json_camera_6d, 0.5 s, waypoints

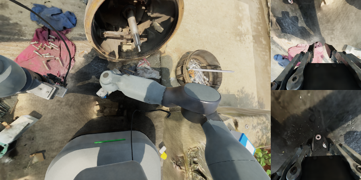R -187 -26 740, -25 5 97, -74 -65 -16, 36. L -381 -17 495, -25 5 97, -41 90 -15, 35. Camera 759, 24 -5 -97
{"right": {"position": [-0.187, -0.026, 0.740], "rotation": [-0.625, 0.756, -0.196, -0.740, -0.653, -0.158], "gripper": 0.036}, "left": {"position": [-0.381, -0.017, 0.495], "rotation": [0.878, 0.431, 0.206, -0.408, 0.901, -0.147], "gripper": 0.035}}

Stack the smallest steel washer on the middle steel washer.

{"right": {"position": [-0.186, -0.024, 0.742], "rotation": [-0.623, 0.757, -0.197, -0.742, -0.651, -0.158], "gripper": 0.034}, "left": {"position": [-0.381, -0.016, 0.495], "rotation": [0.878, 0.432, 0.206, -0.408, 0.901, -0.147], "gripper": 0.036}}
